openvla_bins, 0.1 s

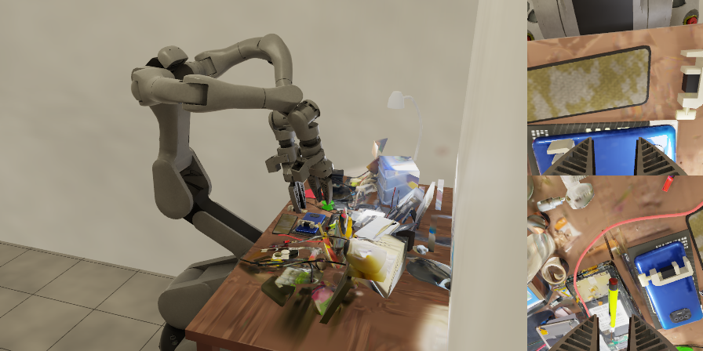R 204 80 1724, 26 77 58, -73 -24 64, 26. L 136 118 1880, 22 94 26, 43 -33 84, 37. Camera 815, 0 -94 -34

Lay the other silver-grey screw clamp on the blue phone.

128 128 128 128 128 128 58 124 122 145 129 128 130 80
